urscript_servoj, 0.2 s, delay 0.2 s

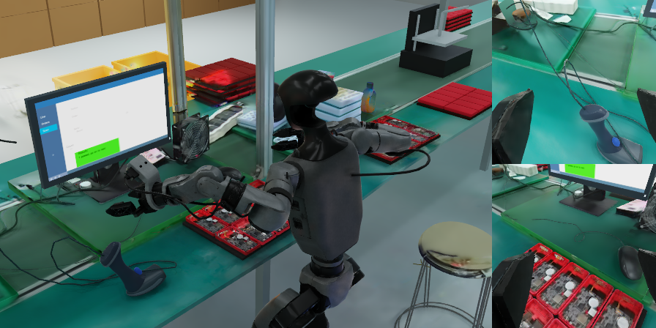R joints 20 -69 -28 -54 79 22 3, 242 -109 232, 74 64 -21, 66 -76 -1, 79. L joints 75 63 105 -1 -86 47 -16, 157 477 303, 83 40 -38, 40 -91 -7, 80. Camera -796 1013 958, 64 -61 -47, -69 -72 0
servoj([0.3462, -1.1986, -0.4824, -0.9359, 1.3817, 0.3802, 0.0518]) # right
rq_move(3) # right
servoj([1.3095, 1.1069, 1.8265, -0.0187, -1.4980, 0.8217, -0.2739]) # left
rq_move(1) # left

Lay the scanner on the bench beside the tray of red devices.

halt
